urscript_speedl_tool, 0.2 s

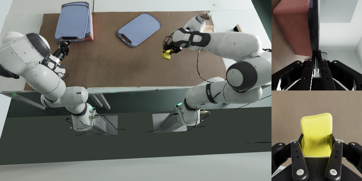R 248 938 675, -36 93 4, 93 36 -6, 51. L -515 927 755, 36 4 93, 2 -100 4, 8. Camera 1041, 1 93 36, 100 -1 0

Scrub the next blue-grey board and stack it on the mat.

speedl(in_tool([0.000, 0.001, 0.001, 0.00, 0.00, 0.00]), a=5) # right
rq_move(222) # right
speedl(in_tool([0.023, -0.033, -0.071, 0.00, -0.13, 0.02]), a=5) # left
rq_move(255) # left
